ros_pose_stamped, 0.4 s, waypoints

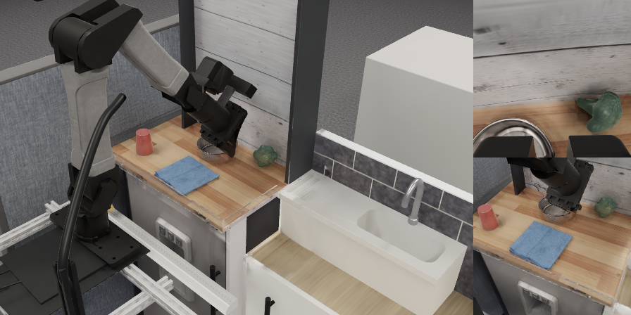R 368 -11 25, 68 -7 -73, -10 -99 0, 4. Camera -427 -743 730, 62 56 -55, 67 -74 1
pose: {position: {x: 0.3680, y: -0.0108, z: 0.0249}, orientation: {x: 0.929, y: -0.048, z: 0.367, w: 0.019}}
gripper: {position: 0.0044}

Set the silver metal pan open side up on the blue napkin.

pose: {position: {x: 0.3401, y: -0.0157, z: 0.0809}, orientation: {x: 0.919, y: -0.074, z: 0.385, w: -0.041}}
gripper: {position: 0.0000}
